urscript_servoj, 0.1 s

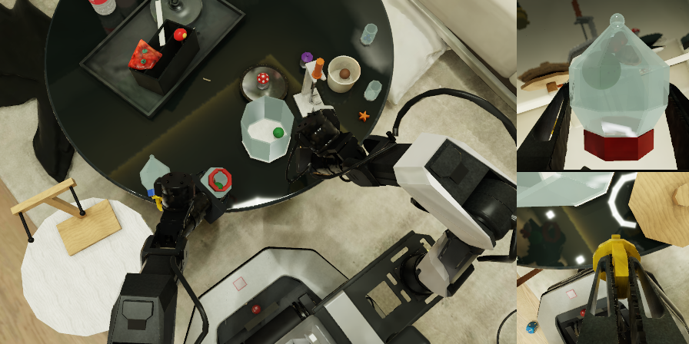R joints 11 105 -47 6 -4 43, 335 -278 130, 41 2 -91, -48 -84 -24, 8. L joints -41 147 -96 -9 -18 -140, 423 -88 85, 33 -68 -65, 94 17 30, 66. Camera 167 -18 992, 23 -17 -96, -59 -81 0
servoj([0.1937, 1.8364, -0.8122, 0.1123, -0.0658, 0.7425]) # right
rq_move(235) # right
servoj([-0.7153, 2.5687, -1.6709, -0.1636, -0.3108, -2.4371]) # left
rq_move(88) # left

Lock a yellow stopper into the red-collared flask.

servoj([0.3144, 1.8374, -0.8840, 0.1632, -0.1127, 0.8663]) # right
rq_move(255) # right
rq_move(124) # left
